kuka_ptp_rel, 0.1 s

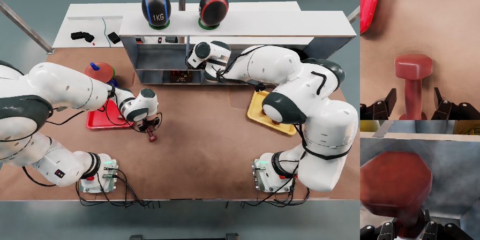R joints 55 37 -26 -92 -41 154 -108, 703 -120 213, 69 -11 -72, 3 99 -12, 39. L joints -34 12 -16 -147 3 144 -84, 221 237 35, -20 17 -96, 50 -83 -25, 62. Camera -46 20 935, 35 1 -94, 0 -100 -1

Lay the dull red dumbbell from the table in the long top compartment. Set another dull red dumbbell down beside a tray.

R: PTP_REL {A1 0.51, A2 -1.18, A3 -0.25, A4 -1.22, A5 -0.53, A6 -0.06, A7 0.26}
R: GRIP(48.0)
L: PTP_REL {A1 0.23, A2 -1.20, A3 -0.36, A4 0.24, A5 -0.59, A6 -1.40, A7 0.39}
L: GRIP(61.6)
